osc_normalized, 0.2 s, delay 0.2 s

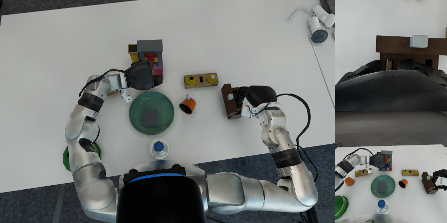R 243 -295 95, -3 30 -95, 100 9 -1, 20, tips -22 67 121, -22 102 122, -53 48 55. L 384 23 108, 43 -14 -89, -28 -96 2, 21, tips 24 67 121, 28 104 118, 58 47 55. Camera 61 -17 725, 29 -3 -96, -10 -100 0

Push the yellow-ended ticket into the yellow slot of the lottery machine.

[0.000, 0.000, 0.000, -0.006, 0.002, 0.005, 0.65, 0.000, 0.000, 0.000, 0.000, 0.000, 0.000, 0.000, 0.000, 0.000, -0.001, 0.002, -0.001, 0.000, 0.000, 0.000, 1.00, 0.000, 0.000, 0.000, 0.000, 0.000, 0.000, 0.000, 0.000, 0.000]
